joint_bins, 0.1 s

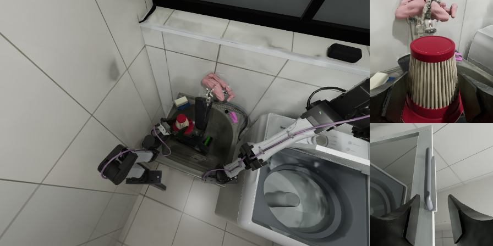R joints -65 100 141 -47 51 -50, 19 -628 540, -45 -89 -7, -54 21 82, 44. L joints -32 78 10 86 17 -6, 265 -1 207, 61 -73 29, -77 -64 1, 73. Camera -128 -37 970, 46 2 -89, 1 -100 -2

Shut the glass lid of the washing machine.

128 127 127 128 128 128 130 129 128 128 128 129 128 118
